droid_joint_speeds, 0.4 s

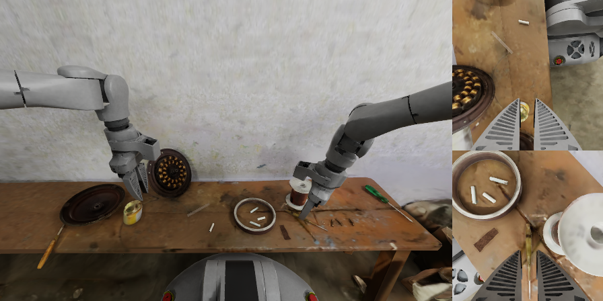R joints 45 -50 -141 -101 83 -45 15, 352 -249 35, 11 14 -98, 81 -59 0, 29. L joints -49 69 125 -113 -13 34 -78, 322 323 169, 0 0 -100, -99 10 0, 27. Base. Camera -126 27 595, 86 2 -51, 1 -100 -2

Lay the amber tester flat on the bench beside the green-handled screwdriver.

[-0.08, 0.02, 0.00, 0.04, -0.01, 0.05, -0.02, 0.75, 0.00, 0.00, 0.00, 0.00, 0.00, 0.00, 0.00, 0.76, 0.000, 0.000, 0.000]
